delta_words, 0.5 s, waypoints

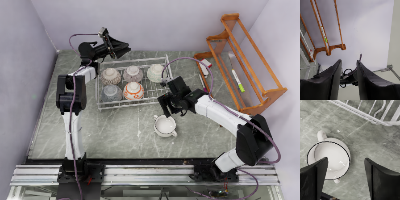R 135 850 466, -27 85 45, 85 -2 53, 69. L -83 682 704, 91 -21 36, -17 -97 -14, 29. Camera 967, 3 85 52, 100 -4 0

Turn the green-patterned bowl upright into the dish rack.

R left 58 up 53 away 188 tipaway 14 cw 30 tipleft 4 L right 0
